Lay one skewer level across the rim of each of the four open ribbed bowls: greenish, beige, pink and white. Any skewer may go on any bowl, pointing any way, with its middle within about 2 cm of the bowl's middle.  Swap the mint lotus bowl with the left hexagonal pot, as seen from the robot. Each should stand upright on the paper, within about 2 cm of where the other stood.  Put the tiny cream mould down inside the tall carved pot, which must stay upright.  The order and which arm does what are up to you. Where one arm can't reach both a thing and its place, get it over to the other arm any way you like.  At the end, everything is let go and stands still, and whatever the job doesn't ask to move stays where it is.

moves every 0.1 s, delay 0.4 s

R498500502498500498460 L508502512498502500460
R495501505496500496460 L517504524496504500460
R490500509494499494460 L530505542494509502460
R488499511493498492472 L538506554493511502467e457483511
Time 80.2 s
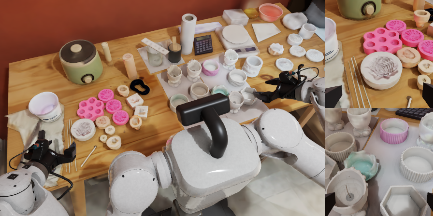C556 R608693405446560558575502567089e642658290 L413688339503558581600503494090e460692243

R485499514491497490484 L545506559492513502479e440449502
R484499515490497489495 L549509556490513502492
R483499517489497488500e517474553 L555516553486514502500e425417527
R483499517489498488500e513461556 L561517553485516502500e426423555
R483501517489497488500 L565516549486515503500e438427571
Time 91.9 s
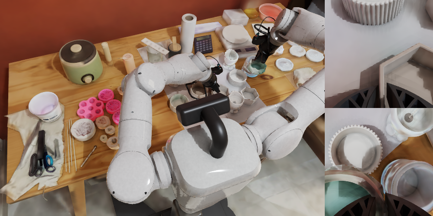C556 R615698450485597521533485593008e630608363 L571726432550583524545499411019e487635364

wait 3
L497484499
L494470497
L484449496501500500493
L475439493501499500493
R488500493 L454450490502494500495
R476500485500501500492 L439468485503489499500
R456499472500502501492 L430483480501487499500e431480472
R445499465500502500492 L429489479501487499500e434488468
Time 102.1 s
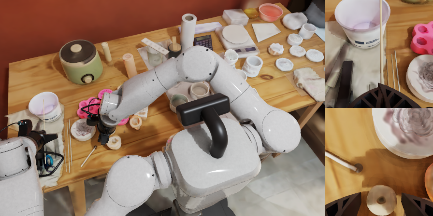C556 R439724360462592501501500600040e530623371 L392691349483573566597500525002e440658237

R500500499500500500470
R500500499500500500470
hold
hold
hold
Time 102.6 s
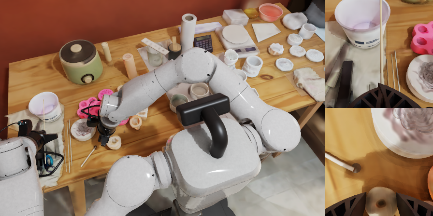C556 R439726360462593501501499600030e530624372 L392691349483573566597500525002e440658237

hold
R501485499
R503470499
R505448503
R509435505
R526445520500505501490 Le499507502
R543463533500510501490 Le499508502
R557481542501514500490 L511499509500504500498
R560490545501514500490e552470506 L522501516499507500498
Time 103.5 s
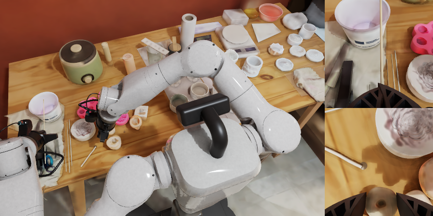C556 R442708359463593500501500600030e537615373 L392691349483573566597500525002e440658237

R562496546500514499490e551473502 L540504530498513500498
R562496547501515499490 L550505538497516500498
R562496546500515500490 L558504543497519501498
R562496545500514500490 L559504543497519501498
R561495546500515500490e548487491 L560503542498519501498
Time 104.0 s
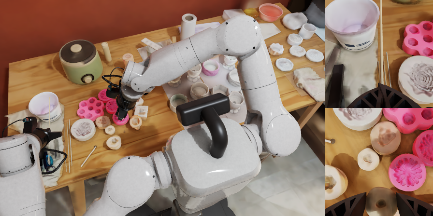C556 R470697380463593509525500597030e562600377 L402692357491574567599500514002e435658242

R561495545500515500490e544487486 L561503541498520501498
R563496545501515499490 L562503538497520501498
R564498543500515500490 L562503537497520501498
R564498540500515500490 L562503535498518502498
R565499539500515500490e539500485 L563504533498516502498
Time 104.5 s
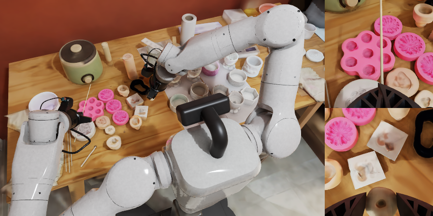C556 R500694402467593518548500588030e587595375 L432694377512577563598499482002e423651258

R566500537500515500490e535500483 L565505529497511502498
R568500536500515500490 L565505528498507502498
R568502533499514500490 L568505525498506502498
R568502533498513500490 L568504524498506502498e510465571
R568503531498512499490e523506487 L568503522499506502498e519464572
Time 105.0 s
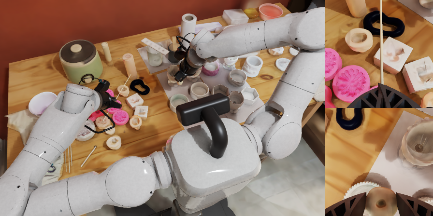C556 R532693422473592526568499573030e607596370 L462696395525578557592499461002e415639286

R569504530499512500490e516502487 L565501522500505504498
R572505528499512499490 L568501520499505503498
R573507527498512499490 L570502518499506503498
R571507525498512499490 L569503518500506503498
R572508524499512499490e504502498 L570503518499505502498e554481554
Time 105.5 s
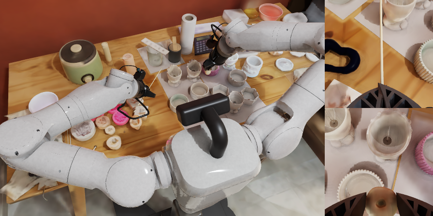C556 R566695437479593529581500558030e621600364 L496697407528580553590498456002e422627319

R572508523499512499490e498499501 L570503518499505502498e559481548
R576507523499512497490 L568501520501505503498
R569507521499511498490 L558511516501505502498
R563508519498511499490 L549523512500504502498e550502526
R547506514499508499490e493505513 L526529506500502502498e534501516
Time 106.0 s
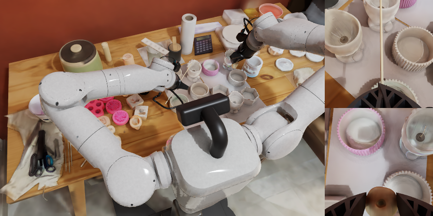C556 R597697448484594530590501543030e626604362 L526699416530581550587498451002e440622343

R535505510500506499490e491500511 L508528502500502502498
R519502504499503499490 L498516501
R509501501 L499506500
R503500499
R502500499
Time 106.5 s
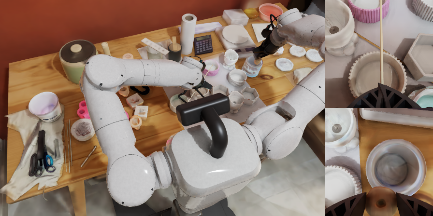C556 R622700457490595530596501530030e626607366 L546708421531582549586498448002e460621356

R502500499
R502501499
R502501500
hold
hold
hold
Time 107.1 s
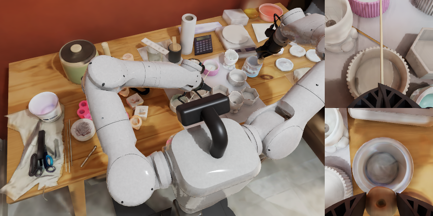C556 R624700457490595530596501528030e625607367 L546710421531582548585498448002e460622357

hold
R497504513 L498512501501502501498
R493508525 L498524502501504501498
R491512526 L498526500499504500498
R493515522 L499521500e507501503
R496519512e488509516 L499514500e509495502
R497521505e492507511 L499510500
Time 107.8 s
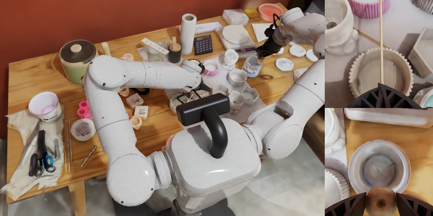C556 R624702461491595529596500528030e623609371 L545713422531582549583501445002e461623357

R501523500 L500505501500500500514
R500524499 L501502500500500500510
R499523500 L501501499500500500507e507492499
R498522500 Le508491499
R499513500500500500514
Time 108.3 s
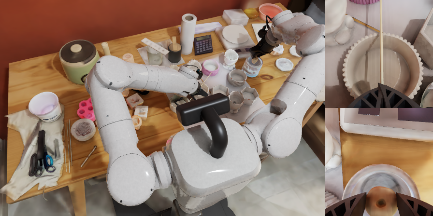C556 R622712467491595530596500529030e619614379 L545720422532582547582500443004e464624358

R499504500500500500508
R498500501501500501506
R498500501
hold
hold
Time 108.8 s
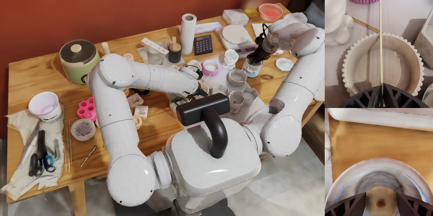C556 R622720467492595529596500529038e618618381 L545720422532582547582501443012e465622358

hold
hold
hold
hold
R500490499 L499486498
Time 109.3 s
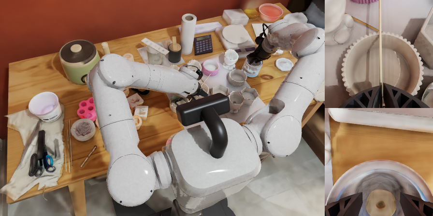C556 R622719467491595530596500529037e619616380 L545720421532582547582500443012e464619356

R501480497 L497472496
R502466495 L489451495
R501457493 L481440493
R491456489500495499482 L460451490502498499500
R482461484500491500482 L443469486503496499500
R469475478500485501490 L430488483501495500500
R462486475501481501500e495478483 L430493483501495499500
R455495472500479501500e494481485 L429496483501494499500e447509450
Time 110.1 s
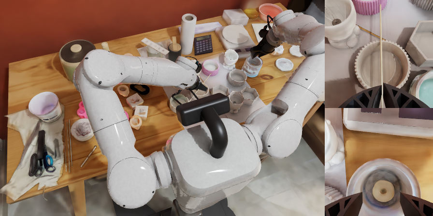C556 R620703464490595530595501531030e620609374 L537700417533582547582500443012e455612348

R455497471500478500500 L429497483501495499500e450514446
R453497471501478501500 L430497482501495498500
R452496472501478501500 L429497482502494499500
R452496472500478501500 L431498481502494499500
R452496472500478501500 L431498479502494498500
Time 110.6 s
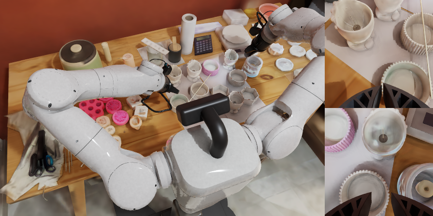C556 R601696452478594526580502560020e618599366 L503698407530581550586500449012e432611325

R453496472501478502500 L432499477502493498500
R453497472501478502500 L433500476502493498500
R453497472501479501500 L436502474501489498500
R452496472501478501500 L435502473501484498500
R452497472500478501500 L440504469501481498500
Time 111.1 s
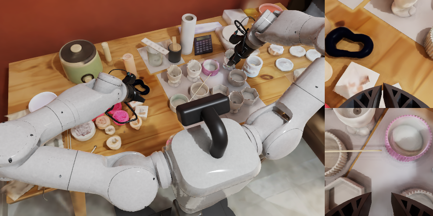C556 R574694437466593516547503588020e615595362 L466698395525580554590501456012e417629291

R453498472500478501500 L443506466501480498500
R453498472501478500500 L445513459500478498500
R453498472501478500500 L443523449496477499500
R454498472501478501500 L444527445495476499500e531502453
R456498473501479501500 L448525448496477499500
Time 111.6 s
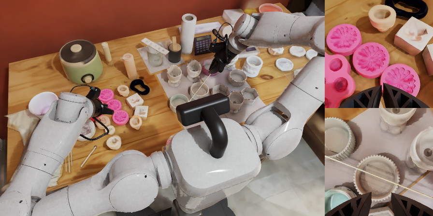C556 R550692423460591503511502599020e610592364 L435699381510579561598501483012e421653262

R463498477500482500500 L454527454497481499500
R468499481500485500500 L458529460498484500500
R477499488501489500500 L471528469499489500500
R484500491501492500500 L481524477499492499500
R493500496500496500500 L491514487499496499500e504495495
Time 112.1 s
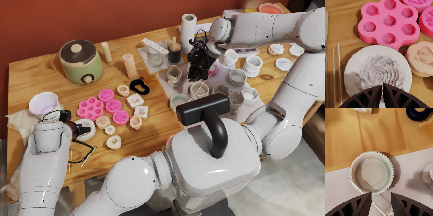C556 R528690410459591489476501597020e601591367 L410710358489581557598500518012e433658244

R498501499 L495506494e501495498
L498502497
L499501499
L499501499
L499501498
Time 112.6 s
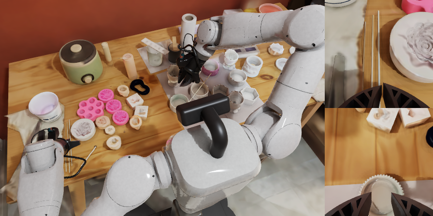C556 R522690407460590486467500594020e597591369 L403718351485582556596499527012e438658239

L499501499
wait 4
L501514498
L502527497
L504531495
L503525496
L502519497
L501516498e501509501
L501509499499500500488e502510501
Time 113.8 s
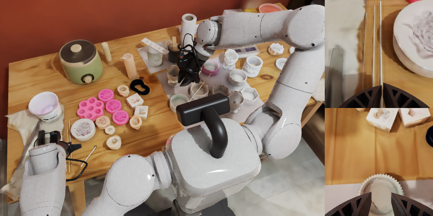C556 R522690407460591486467500594020e597591369 L404725350484581556596500527012e438658239

L501501501500500500488
hold
hold
hold
hold
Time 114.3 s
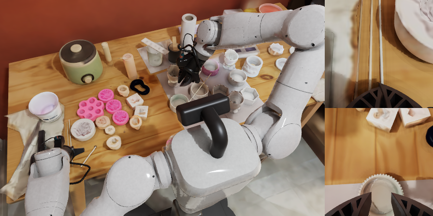C556 R522690407460591486467500594020e597591369 L404731350484582555596500527001e438659239

L501487499
L501474500
L501457504
L503449504
L506457506
L510469508e498495500
L508485506e498493500
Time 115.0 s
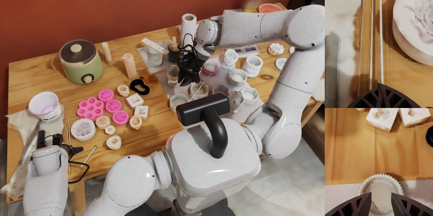C556 R522690407460591486467500594020e597591369 L405720349485583554596500527002e439659238

L503496502
hold
hold
hold
hold
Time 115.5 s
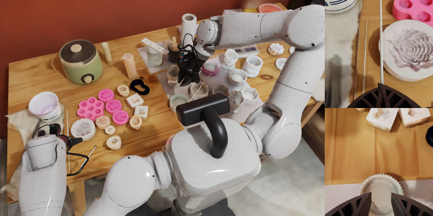C556 R522690407460591486467500594020e597591369 L408710351484582555596500527002e438659239

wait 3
L510496511501504500498
L520493521501509500498
L537488535501517500498
L547485545502521500498
L554484548502524500498
L556485547502525500498
L557486545502526500498
L558487542502527500498
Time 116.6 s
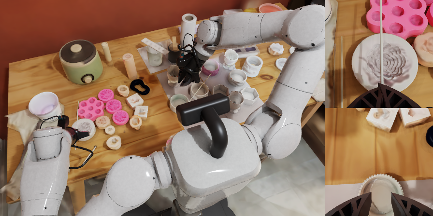C556 R522690407460591486467500594020e597591369 L423705365498581559600500503002e429655249

L557490536501529501498
L555492531500529502498
L552495525499529502498
L551496520498530502498
L549498516498530502498
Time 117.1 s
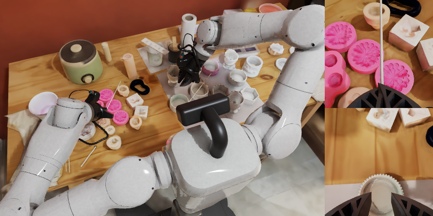C556 R522690407460591486467500594020e597591369 L450699384524579557592499461002e417646270

L549500514499529502498
L545502509498527502498e509475553
L542503505498525502498e512477550
L529501505499518503498
L521501503500513502498
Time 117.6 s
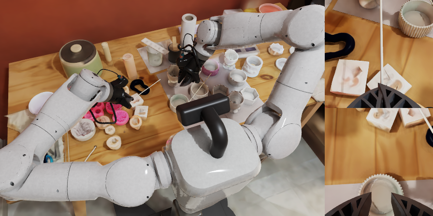C556 R522690407460591486467500594020e597591369 L479697394550580533555500417002e414635299

L510501502500506501498
L503501501
hold
hold
hold
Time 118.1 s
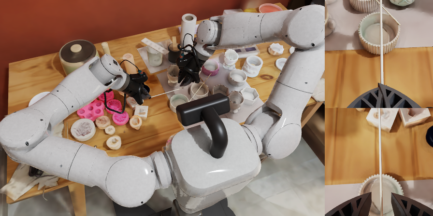C556 R522690407460591486467500594020e596591369 L490698396554582519533500406002e417629314

R497506498
R493512496
R490516494
R489517493
R490515493
R492514493
R495508496500500500479
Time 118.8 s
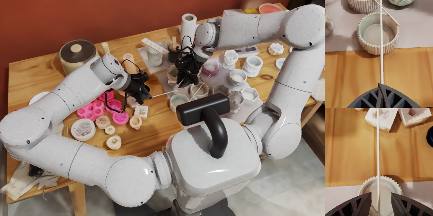C556 R520694406460591486467500594020e595592371 L490698396554582519533500406002e418628315

R499503498500500500479
R500500499500500500491
hold
hold
hold
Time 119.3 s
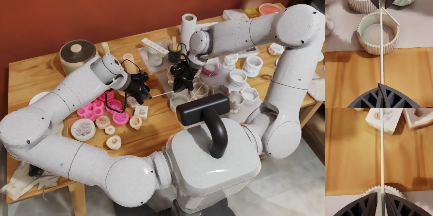C556 R517699404460591486467500594001e592593374 L490698396554582519533500406002e418628315

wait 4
L500500500500500500514
L500500500500500500511
L500500500500500500507
R499499502
R499499502
hold
R513500506 L489492496
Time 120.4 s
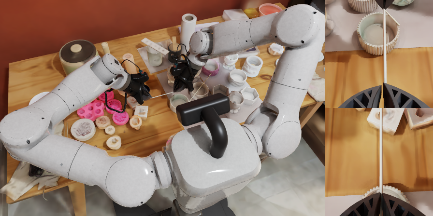C556 R517699404460591486467500594001e592593373 L490698396554582519534500406012e417628314

R527500510 L478485492
R541501521500508500499 L466486496501490500500
R546501527500515500499 L461491498502481499500
R546502533500523500499 L460498498502476498500
R542502536500527500499 L460502499502473498500
R541501536500528500499 L461504496501472498500
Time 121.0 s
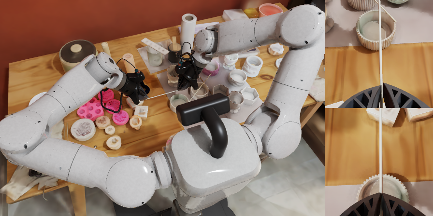C556 R526699408460591487469500595001e597593372 L483694394553582521538500407012e416629308

R541501537500529500499 L461504495501472498500
R541501537500529500499 L460505490502473498500
R541501537500529500499 L459507485502473498500
R541501537500529500499 L454510476500473498500
R541501537500528500499 L450512469499474498500
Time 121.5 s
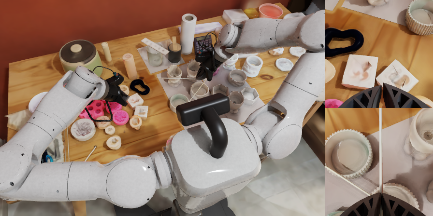C556 R549700427459591508520500598001e609595368 L460695393536580548579501439012e414639285

R542502537500528500499 L448513462499476499500
R542502536500529500499 L449514458499477499500
R534514528500523500499e499507509 L450514456499478499500
R526524522500517500499e497510514 L451515454499479499500
R516529510499509499498 L451516453498480500500
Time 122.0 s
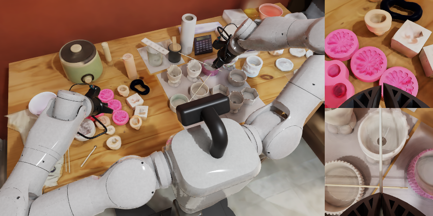C556 R568700446468591528565500576001e614598369 L436701379512580559598500480012e420650263

R507527503 L451519451498480500500
R502517500 L457524456498482500500
R501506500 L463528462499485499500
L476526473499491499500
L484523480499494499500
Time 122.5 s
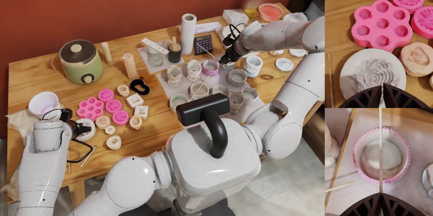C556 R577710453474591534579500561002e614602372 L413707359493581558599501511012e432657245

L494513490500497499500
L499505495
L501501499
hold
hold
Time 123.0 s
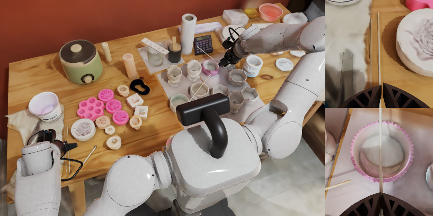C556 R577711453474591533579500561002e614604374 L401718348484582555596500527012e440658237

R501512500 L502510496
R501524500 L504520492
R502525498 L505526488
R501518499 L505526488
R500512501 L503520492
R500511500 L502514495e504509499
R500506500 L500511498e503511500
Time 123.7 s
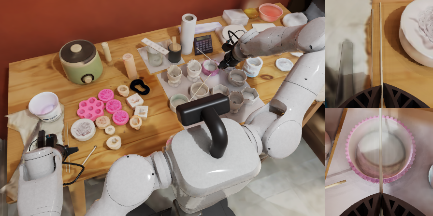C556 R578718454474591534579500561002e614606377 L402725345484581556596500527012e442659236

R500503499 L500509500
R500500500500500500514 L500505501500500500488
R500500500500500500510 L499501500500500500488
R500501499500500500507
hold
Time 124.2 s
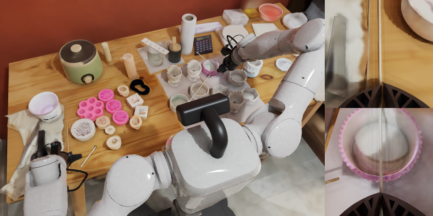C556 R578722454474591534580500561003e613609378 L403731343485582555596500527008e444660235

hold
hold
R501489499 L500487500
R501477499 L500473500
R502464499 L502458503
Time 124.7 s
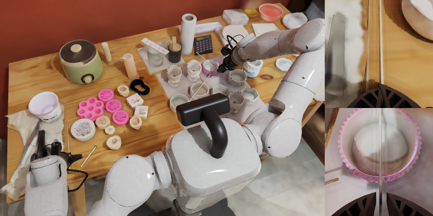C556 R578722454474591534580500561011e614607377 L403731343485582555596500527002e444660235

R502459498 L503451503
R502465499 L508458506
R501474499 L511470507
R501488498 L508485505
R500496500 L503496501
hold
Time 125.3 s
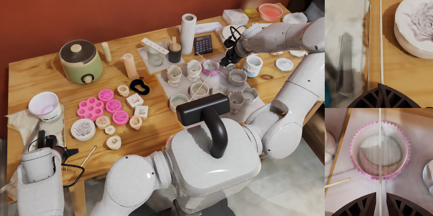C556 R578705453474590534579500561011e615602372 L405713344485582555596499527002e445660234

hold
hold
hold
hold
hold
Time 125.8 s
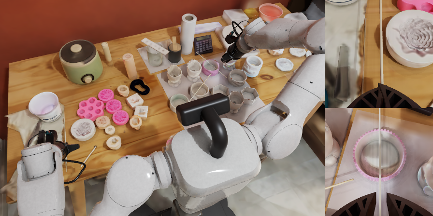C556 R578703453474591534579500561011e615599369 L407710344485582555596500527002e443659235

hold
R494498494500496500508 L508496510500504500498
R487497489500491500508 L517494520500508500498
R476494481500485500505 L530490534501513500498
R468492476501481500500 L539488543501517500498
R462490472501477500500 L546486548502520500498
R461490470500476500500 L547486549502521501498
R460490470500476500500 L550487547502522501498
R460490470501476501500 L551487546502523500498
R460490469501476501500 L554489542502524500498
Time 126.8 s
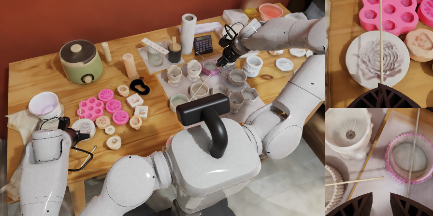C556 R567701443466591525560500580018e613597367 L422705361498581558600499504002e433656245

R460490469500476500500 L555490540502524500498
R460490469500475500500 L552493532500526501498
R460491469501475500500 L548494526499528502498
R461491469501476500500 L545496522499528502498
R462491469500476500500 L545497519499528502498
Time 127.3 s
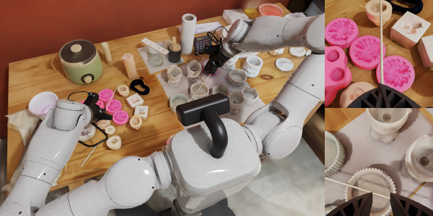C556 R545696425458591507517500599018e607593366 L451699384525579556592499460002e417646270

R467492473500479500500 L545499515499527502498
R471493478501482500500 L545500512499527503498e506474555
R478494485501487500500 L541502508498525502498e510476550
R484496489500491500500 L536501506499523503498
R492498495500495500500 L526501504500517502498
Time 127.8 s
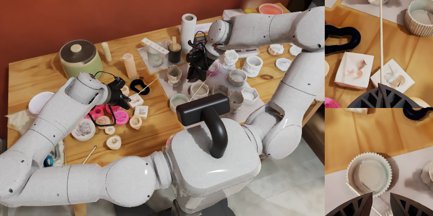C556 R528692411459591490478500597018e600591368 L476697394547580537561500421002e414636296

R497499499 L519502502499512501498
R499499501 L508502502499505501498
R498499500 L503501501
hold
hold
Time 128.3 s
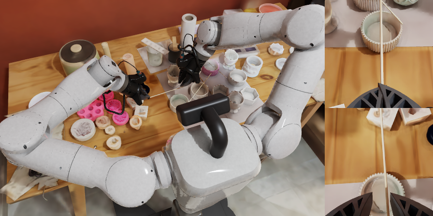C556 R523691407461591486467501594018e596590369 L490698395554582519534500406002e417629312

hold
hold
R496505499
R492512497
R490516494
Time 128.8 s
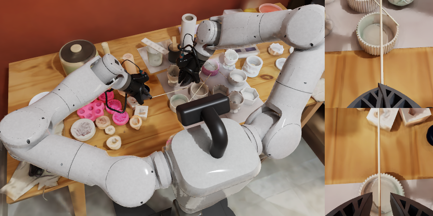C556 R522691407460591486467500594018e595591370 L491698395554582519533500406002e418628315

R490517492
R491515493
R492514494
R495508496500500500481
R498503497500500500481
R499500498500500501492
